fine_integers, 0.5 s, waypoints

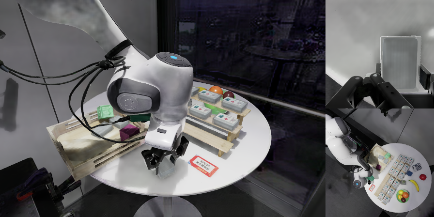R 477 -195 22, 3 14 -99, 96 -27 0, 52. Camera 200 -490 453, 60 64 -49, 73 -69 -1
47676,-19549,2241,-24262,-18461,-1656,5186

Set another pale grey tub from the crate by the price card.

47836,-19706,1700,-24234,-18488,-1719,1213
